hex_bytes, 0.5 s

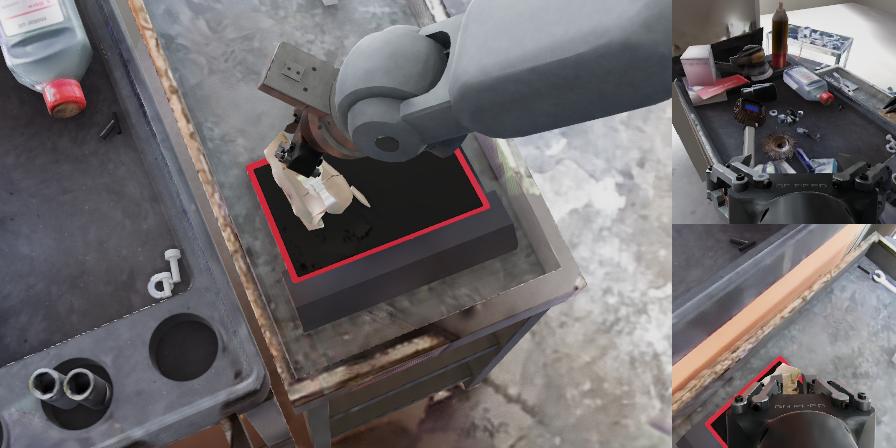R -55 905 398, -35 90 27, 37 -14 92, 23. L -462 691 130, 19 59 78, 98 -5 -20, 102. Camera 865, 0 95 32, 100 0 0

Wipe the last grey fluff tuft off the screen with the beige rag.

77A7377B0923852599D5C800800800800800800000
